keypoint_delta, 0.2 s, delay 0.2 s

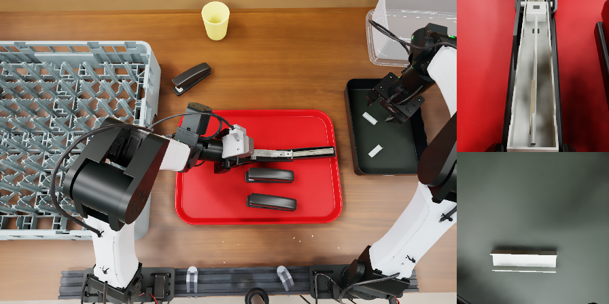R 386 725 343, -4 100 0, 69 3 -72, 56. L 57 770 238, 89 46 0, 1 -1 -100, 29. Camera 785, 0 95 31, 100 0 0

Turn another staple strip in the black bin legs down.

R495522504505503498510497491 L499501500497504531497503473
